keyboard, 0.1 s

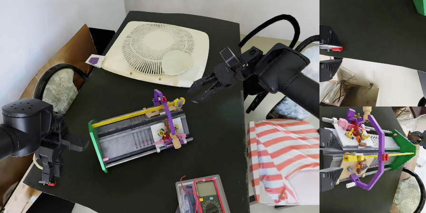R 135 570 454, -74 66 -15, -26 -7 96, 33. L -384 681 168, -24 88 -41, -12 -45 -88, 25. Camera 750, 0 82 58, 100 0 0

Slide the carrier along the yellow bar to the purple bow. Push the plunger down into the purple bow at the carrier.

R> d1 q1 l1 L> a4 f3 w1
